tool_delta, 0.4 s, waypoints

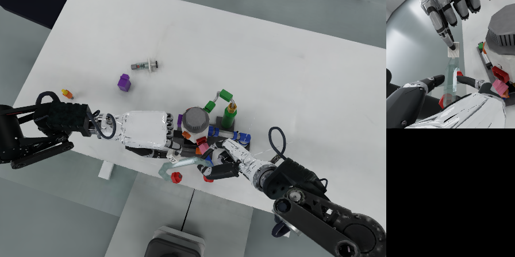R 5 589 89, -87 49 -8, 22 54 81, 17, tips -1 107 196, -2 158 204, -11 117 143, -31 122 144, -48 129 144. L -60 595 106, 48 77 -41, 87 -49 9, 17, tips 26 106 197, 28 156 205, 31 119 145, 50 121 142, 66 128 140. Camera 760, -2 96 27, 100 2 0

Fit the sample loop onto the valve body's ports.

R500499500500500500504t500500500 L499500500500500500483t500500500r500500500
